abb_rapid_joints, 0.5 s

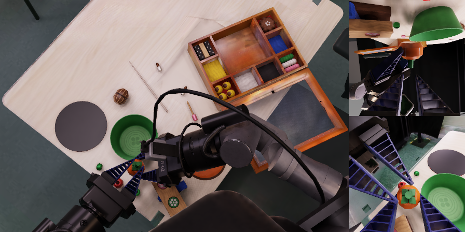R joints -2 -29 20 -113 -65 53 -134, 315 -26 81, 34 79 -52, 88 -46 -13, 41. L joints 3 16 -13 -110 77 57 -12, 311 -24 130, 33 -87 -37, 94 32 8, 25. Camera 136 -16 1105, 23 -14 -96, -54 -84 0
T_ROB_R: MoveAbsJ [-1.7,-28.9,20.0,-113.3,-64.5,53.2,-133.8], vmax, fine, tool0;
T_ROB_R: g_MoveTo 41.0;
T_ROB_L: MoveAbsJ [2.7,15.8,-12.8,-109.7,76.8,57.5,-12.5], vmax, fine, tool0;
T_ROB_L: g_MoveTo 25.1;

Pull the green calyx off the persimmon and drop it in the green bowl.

T_ROB_R: g_MoveTo 0.0;
T_ROB_L: MoveAbsJ [1.1,18.5,-15.8,-105.1,78.9,53.1,-9.1], vmax, fine, tool0;
T_ROB_L: g_MoveTo 0.0;
